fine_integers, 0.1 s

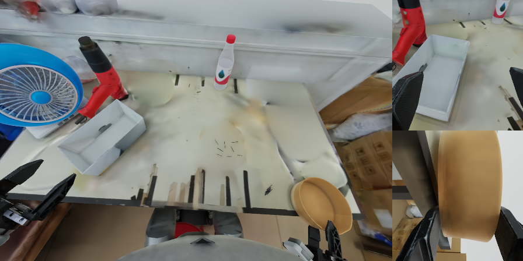R 34 -359 30, 92 -39 -4, 2 -4 100, 47. L 165 286 183, 90 -36 -25, -37 -93 2, 82. Camera 101 12 473, 47 -5 -88, -3 -100 4
3418,-35936,3019,14209,9114,9123,4653,16550,28621,18348,22657,-4093,17556,8220

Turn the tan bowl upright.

3331,-36011,2741,14072,9270,8889,4665,16546,28600,18372,22643,-4108,17559,8220
